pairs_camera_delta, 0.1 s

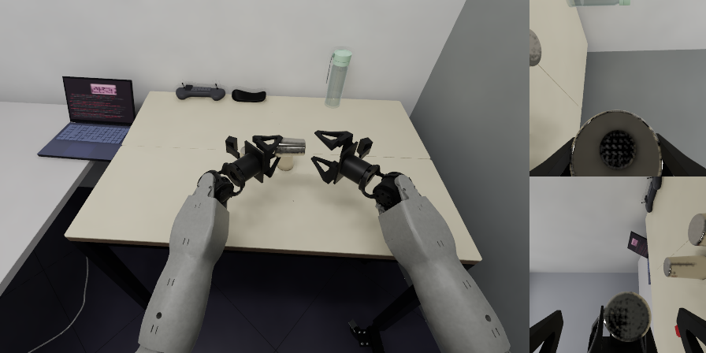R 140 -77 694, -70 -52 48, 0 68 73, 89. L 35 -79 706, 71 -50 49, 3 -68 -74, 57. Camera 647, 0 -68 -73

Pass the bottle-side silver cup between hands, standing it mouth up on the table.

R: position x=+28 y=+5 z=-3 rotation rx=-0.1 ry=-0.4 rz=+0.1 grip=+1 | L: position x=+1 y=+6 z=+0 rotation rx=+1.6 ry=-2.7 rz=+3.9 grip=-10
